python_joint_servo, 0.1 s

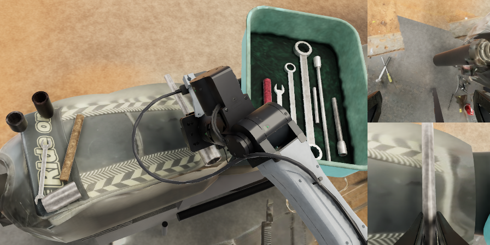R joints 22 86 96 -68 6 10, 341 -190 141, 52 9 -85, 17 -98 0, 14. L joints 13 78 98 -83 5 13, 280 358 168, 46 1 -89, -1 -100 -2, 98. Camera 60 -7 752, 42 -24 -88, -26 -96 13
right.servo_j([0.380, 1.509, 1.667, -1.183, 0.110, 0.179])
right.gripper.move(0.014)
left.servo_j([0.224, 1.360, 1.714, -1.453, 0.094, 0.219])
left.gripper.move(0.098)

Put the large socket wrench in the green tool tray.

right.servo_j([0.369, 1.548, 1.794, -1.289, 0.102, 0.170])
right.gripper.move(0.000)
